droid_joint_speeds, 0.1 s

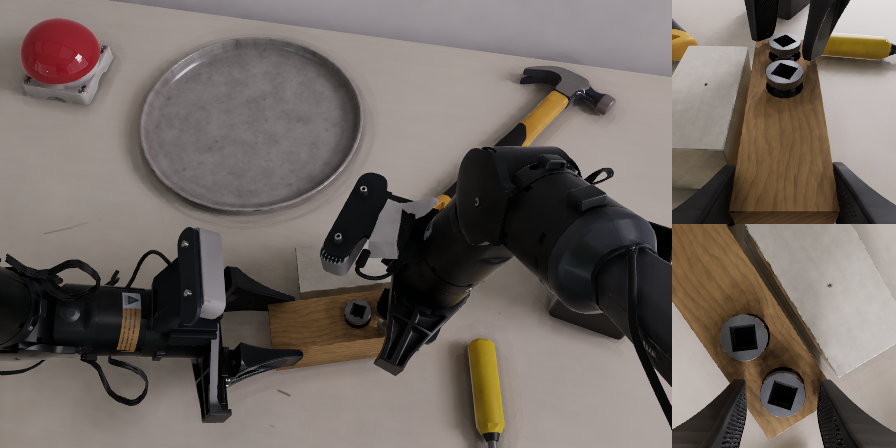R joints 22 116 -79 15 51 -54, 346 -64 69, 4 24 -97, 96 -27 -2, 38. L joints -19 122 -39 60 -55 -15, 312 41 43, 30 -83 -48, -94 -35 1, 48. Camera 92 -52 632, 50 9 -86, 19 -98 0

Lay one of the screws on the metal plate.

[0.01, 0.00, 0.00, 0.00, 0.00, 0.01, 0.61, 0.00, 0.00, 0.00, 0.00, 0.00, 0.00, 0.95]
